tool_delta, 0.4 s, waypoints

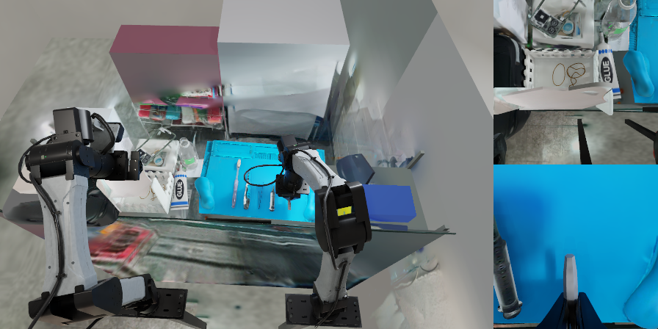R 137 891 426, 1 100 -3, 100 -1 -6, 8. L -322 629 384, 1 88 48, 100 -1 -2, 97. Camera 938, -1 85 53, 100 1 0

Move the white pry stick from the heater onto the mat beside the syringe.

R500489509501502504492 L500500500500500500501
